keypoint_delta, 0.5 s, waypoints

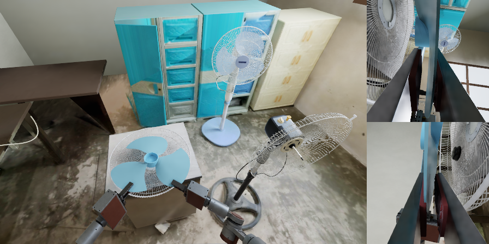R -45 776 378, -87 -4 48, -3 100 3, 6. L -241 752 354, 46 7 88, -7 -99 12, 8. Base. Camera 885, 0 70 71, 100 0 0

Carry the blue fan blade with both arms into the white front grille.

R490502509499512500500499499 L491507508499509499498493501
